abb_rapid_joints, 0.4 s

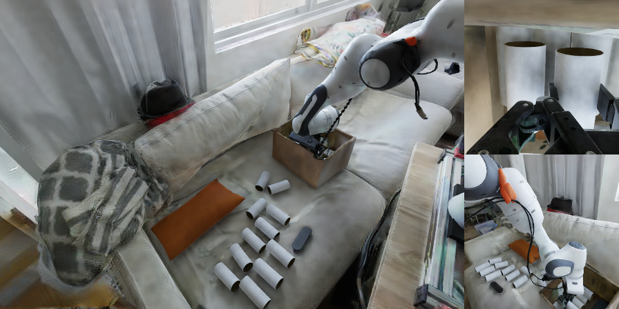R joints -20 86 -12 -75 21 151 62, 488 -303 238, -15 4 -99, 96 -22 -15, 43. Camera 275 543 1071, 47 -54 -70, -79 -61 -6
MoveAbsJ [-19.8,85.8,-11.9,-75.2,21.0,151.2,61.7], vmax, fine, tool0;
g_MoveTo 42.5;

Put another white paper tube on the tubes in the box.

MoveAbsJ [-19.1,86.3,-12.5,-74.6,21.2,150.8,62.2], vmax, fine, tool0;
g_MoveTo 3.0;
